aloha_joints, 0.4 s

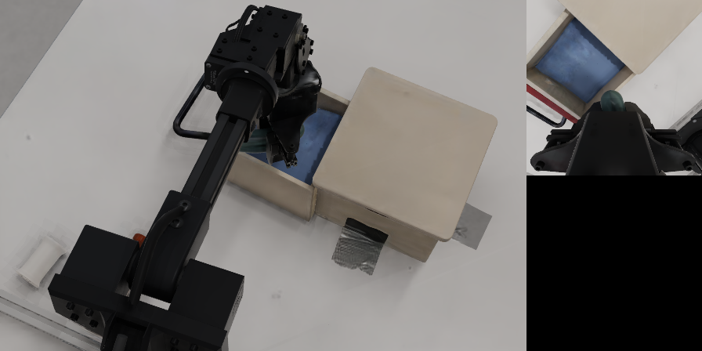R joints 9 9 9 -2 78 55, 305 38 147, -11 -6 -99, -71 -69 12, 20. Camera -9 -109 867, 35 18 -92, 45 -89 0
[0.148, 0.157, 0.152, -0.043, 1.370, 0.953, 0.39]

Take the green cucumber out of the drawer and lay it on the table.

[0.157, -0.047, 0.467, -0.042, 1.200, 0.958, 0.17]
